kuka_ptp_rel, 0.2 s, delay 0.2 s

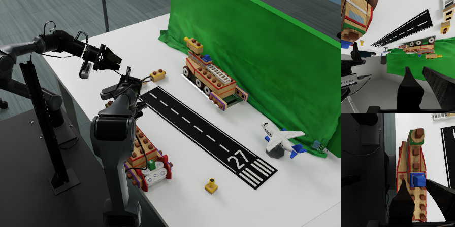R joints 53 92 -68 15 56 -45, 172 11 134, -1 33 -94, 100 1 -1, 52. L joints 22 53 -31 -70 55 -86, 263 224 220, 74 -53 -42, 58 81 0, 37. Camera -192 -832 994, 41 62 -67, 84 -55 0

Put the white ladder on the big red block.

R: PTP_REL {A1 -0.84, A2 -1.95, A3 -2.76, A4 -0.45, A5 4.29, A6 0.49}
R: GRIP(52.2)
L: PTP_REL {A1 -2.05, A2 3.06, A3 0.07, A4 3.59, A5 -6.27, A6 9.06}
L: GRIP(36.8)
